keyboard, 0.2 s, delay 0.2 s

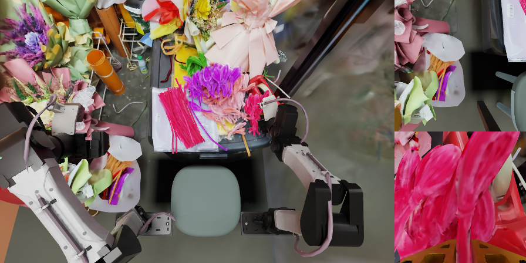R 282 767 359, 2 65 76, 93 -30 23, 9. L -304 558 181, 1 90 43, 100 0 -1, 94. Camera 869, 1 94 35, 100 -1 0

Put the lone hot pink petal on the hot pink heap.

R> f1 z15
